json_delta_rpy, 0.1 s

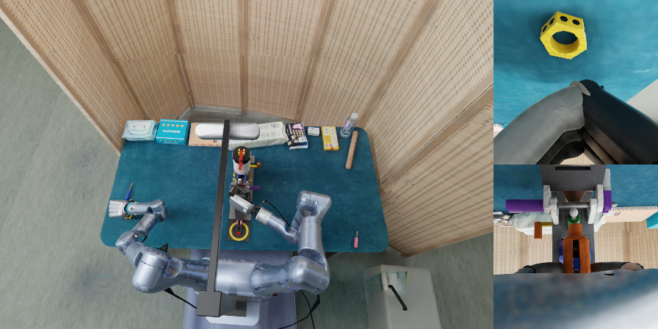R 385 2 198, 91 2 -41, -1 100 3, 27, tips -9 103 117, -23 122 145, -29 85 92, -45 83 82, -60 78 70. L 345 570 36, 65 7 -76, -10 99 1, 29, tips -2 93 115, 16 118 144, 19 65 66, 34 65 59, 50 71 53. Camera -83 -48 1322, 46 2 -89, 5 -100 0

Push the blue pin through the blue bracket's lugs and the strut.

{"right": {"grip": 0.00}, "left": {"position": {"x": -0.4, "y": 0.4, "z": 0.0}, "grip": 0.29}}
